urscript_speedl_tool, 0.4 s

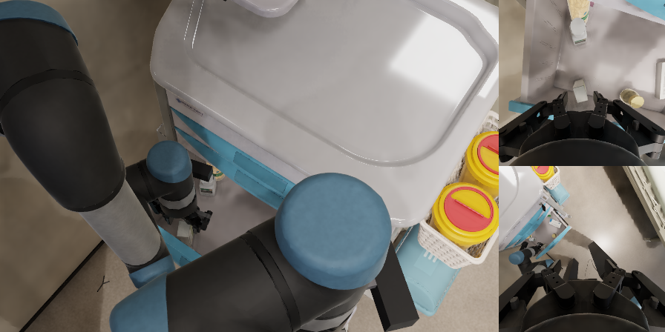R 52 664 151, -2 100 -1, 23 -1 -97, 85. L -143 1251 519, -1 100 0, 94 0 -35, 52. Camera 973, 0 88 47, 100 0 0

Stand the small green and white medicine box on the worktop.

speedl(in_tool([0.000, 0.000, 0.000, 0.00, 0.00, 0.00]), a=5) # right
rq_move(0) # right
speedl(in_tool([-0.001, 0.000, 0.043, 0.00, 0.00, 0.00]), a=5) # left
rq_move(99) # left
